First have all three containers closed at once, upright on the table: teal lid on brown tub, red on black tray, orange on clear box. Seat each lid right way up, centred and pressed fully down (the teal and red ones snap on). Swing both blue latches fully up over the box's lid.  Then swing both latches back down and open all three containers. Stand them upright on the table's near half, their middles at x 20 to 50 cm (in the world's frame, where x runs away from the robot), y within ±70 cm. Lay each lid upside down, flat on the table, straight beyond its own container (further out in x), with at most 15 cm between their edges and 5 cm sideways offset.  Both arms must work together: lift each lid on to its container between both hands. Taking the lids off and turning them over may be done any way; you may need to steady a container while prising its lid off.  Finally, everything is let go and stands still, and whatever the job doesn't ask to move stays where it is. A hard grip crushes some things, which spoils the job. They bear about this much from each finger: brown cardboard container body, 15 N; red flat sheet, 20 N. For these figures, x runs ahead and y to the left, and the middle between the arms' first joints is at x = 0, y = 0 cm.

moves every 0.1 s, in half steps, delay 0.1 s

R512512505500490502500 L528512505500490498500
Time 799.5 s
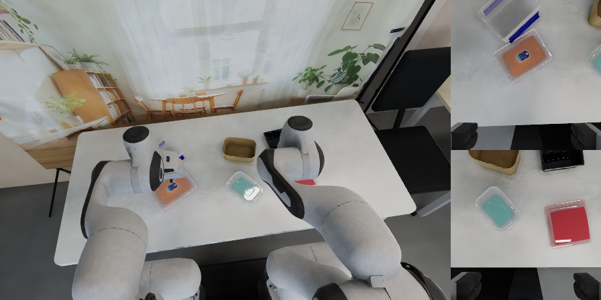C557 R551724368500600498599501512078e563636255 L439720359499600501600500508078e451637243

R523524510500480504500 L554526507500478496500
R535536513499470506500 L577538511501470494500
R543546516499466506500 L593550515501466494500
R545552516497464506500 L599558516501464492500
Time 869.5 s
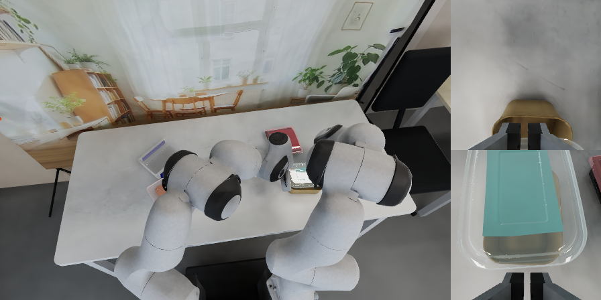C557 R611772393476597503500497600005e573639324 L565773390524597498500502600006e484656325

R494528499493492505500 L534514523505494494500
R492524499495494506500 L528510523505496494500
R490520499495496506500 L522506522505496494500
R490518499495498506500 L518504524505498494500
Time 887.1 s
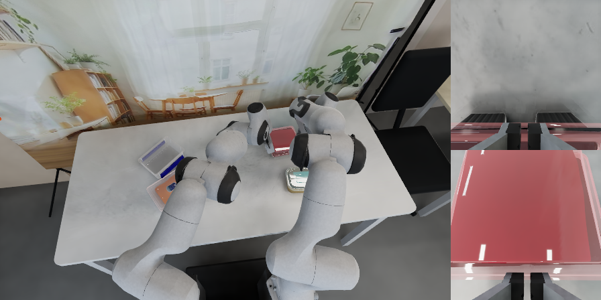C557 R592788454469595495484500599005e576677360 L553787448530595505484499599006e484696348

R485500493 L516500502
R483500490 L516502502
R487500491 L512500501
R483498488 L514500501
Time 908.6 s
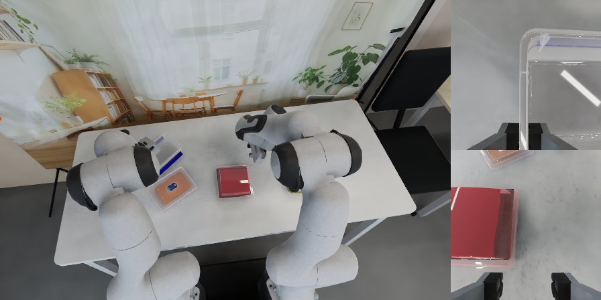C557 R526770422466594496491501600041e554645336 L404783412508599511567487573007e430652330

L505476486
L506480484
L504480484
L503480486
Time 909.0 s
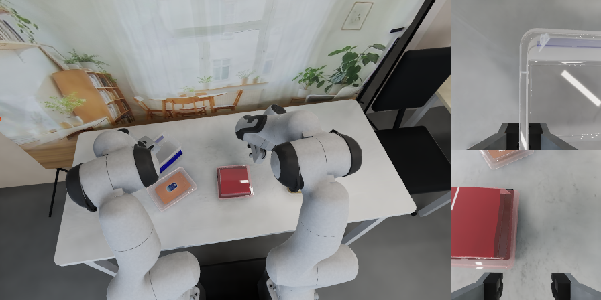C557 R526770422466594496491501600041e554645336 L404781412508599510567487573007e430651329

L503484488
L503490490
L505498492
L502502496
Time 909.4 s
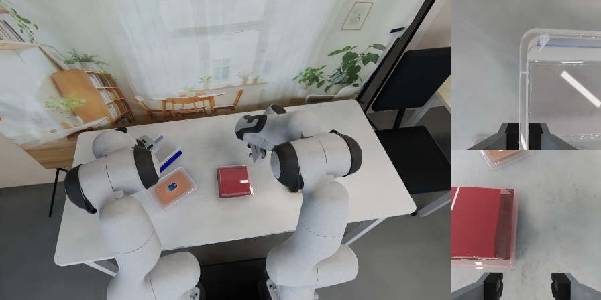C557 R526770422466594496491501600041e554645336 L405778411508599509567487573007e431649327

L500504500
L498504502
L498504504
L498502504
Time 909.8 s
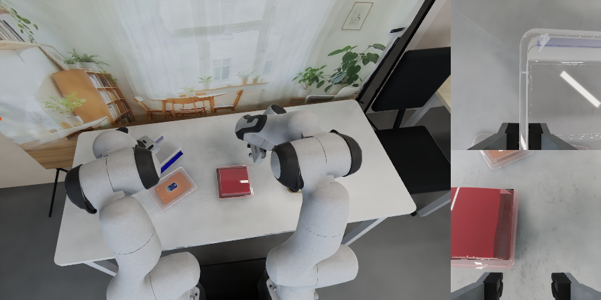C557 R526770422466594496491501600041e554645336 L405778410508599509567488573007e431649327

L498502504
L498502504
L498502504
L498502504
L498502504
L498502504
L498502504
L498502504
L498502504
L498502504
L492492481500488500494
L484480458500474500494
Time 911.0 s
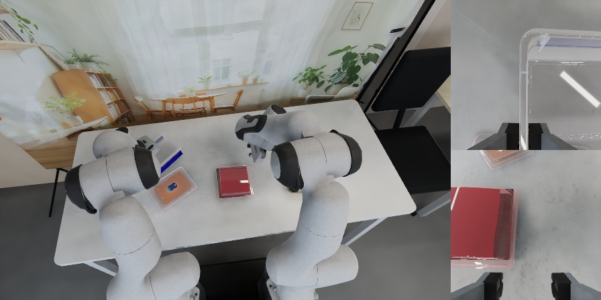C557 R526770422466594496491501600041e554645336 L405778410508599509566488574007e431648327

L477480429498462500494
L475480407498454500494
L488480418500464500494
L492482413502462500494
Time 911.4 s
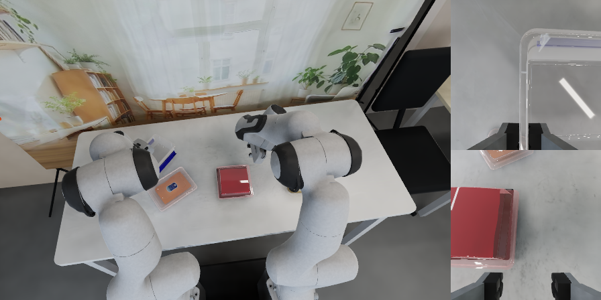C557 R526770422466594496491501600041e554645336 L399778404505600508553490584007e431647324

L495484409502456498494
L501486426502464498494
L496486419502462498494
L494486413502456498494
